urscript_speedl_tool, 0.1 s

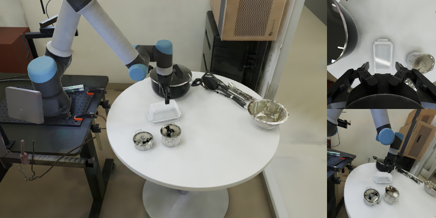R 3 843 1127, 0 100 0, 29 0 -96, 85. Camera 968, 0 63 78, 100 0 0

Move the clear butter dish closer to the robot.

speedl(in_tool([-0.013, 0.007, 0.033, 0.00, 0.00, 0.00]), a=5)
rq_move(0)
